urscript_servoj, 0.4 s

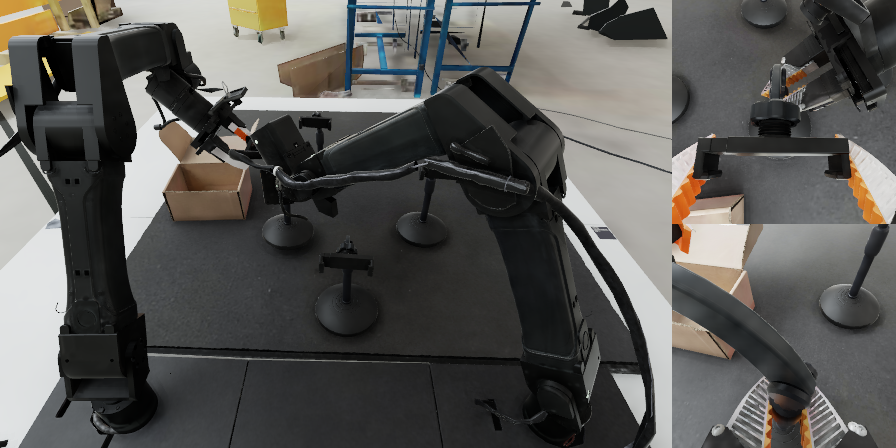R joints 57 119 82 -1 28 22, 401 112 148, 80 26 -54, 29 -96 -3, 16. L joints 3 122 115 -87 45 95, 403 178 216, -3 -71 -70, -100 3 1, 73. Camera -207 -4 561, 76 2 -65, 2 -100 0
servoj([0.9960, 2.0803, 1.4356, -0.0240, 0.4911, 0.3844]) # right
rq_move(210) # right
servoj([0.0589, 2.1310, 2.0056, -1.5138, 0.7927, 1.6616]) # left
rq_move(49) # left

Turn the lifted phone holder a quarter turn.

servoj([1.0061, 2.0984, 1.4089, 0.0264, 0.5649, 0.3749]) # right
rq_move(228) # right
servoj([0.0739, 2.1484, 1.9585, -1.4726, 0.8543, 1.6991]) # left
rq_move(93) # left
